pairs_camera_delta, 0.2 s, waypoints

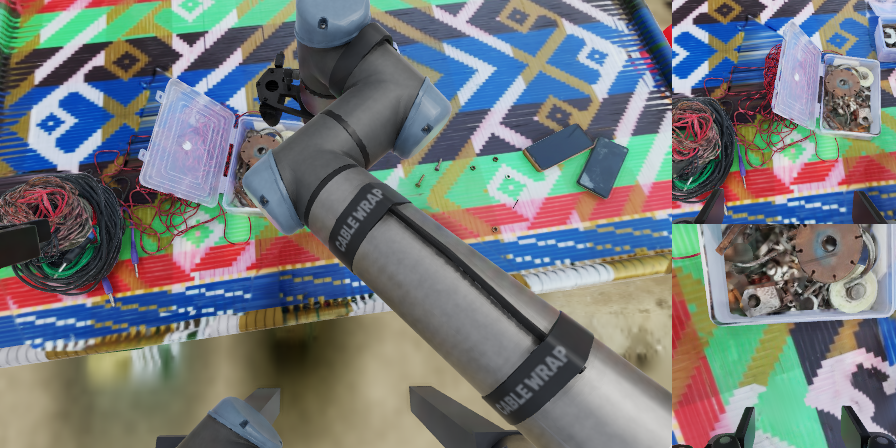R -22 -141 634, -6 24 97, 15 -96 24, 61. L -329 5 330, -4 -20 98, 100 0 4, 88. Camera 743, 1 -29 -96

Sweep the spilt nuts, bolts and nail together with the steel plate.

R: position x=-81 y=+34 z=+75 rotation rx=-2.3 ry=-0.7 rz=-11.2 grip=-1
